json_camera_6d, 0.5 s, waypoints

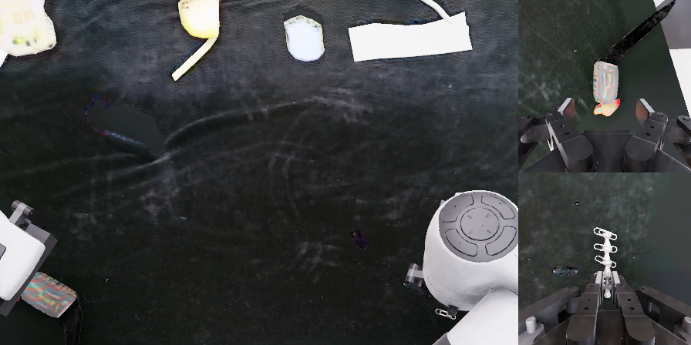R 265 173 827, 22 39 90, 91 26 -33, 10. L -303 128 764, 0 40 92, -46 81 -35, 72. Camera 870, 0 -39 -92
{"right": {"position": [0.265, 0.173, 0.827], "rotation": [0.360, -0.885, 0.294, 0.907, 0.259, -0.333], "gripper": 0.010}, "left": {"position": [-0.303, 0.128, 0.764], "rotation": [0.886, 0.424, -0.186, -0.463, 0.814, -0.351], "gripper": 0.072}}

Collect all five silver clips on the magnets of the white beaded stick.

{"right": {"position": [0.265, 0.180, 0.843], "rotation": [0.369, -0.880, 0.300, 0.904, 0.264, -0.337], "gripper": 0.000}, "left": {"position": [-0.303, 0.129, 0.764], "rotation": [0.886, 0.424, -0.186, -0.463, 0.813, -0.353], "gripper": 0.072}}
